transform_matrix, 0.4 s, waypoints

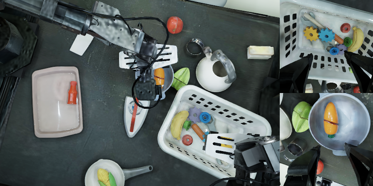R -34 21 86, -11 26 -96, 23 -93 -28, 44. L 150 238 146, 0 0 -100, 6 -100 0, 59. Camera 171 14 753, -16 -3 -99, -23 97 1
right matrix: 0.967 0.228 -0.110 -0.034 0.249 -0.933 0.259 0.021 -0.044 -0.278 -0.960 0.086; gripper: 0.044
left matrix: 0.998 0.058 0.004 0.150 0.058 -0.998 -0.003 0.238 0.003 0.004 -1.000 0.146; gripper: 0.059

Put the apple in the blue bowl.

right matrix: 0.963 0.245 -0.115 -0.066 0.264 -0.941 0.213 0.024 -0.056 -0.236 -0.970 0.116; gripper: 0.043
left matrix: 0.999 0.053 0.012 0.150 0.053 -0.999 -0.011 0.238 0.012 0.011 -1.000 0.146; gripper: 0.060
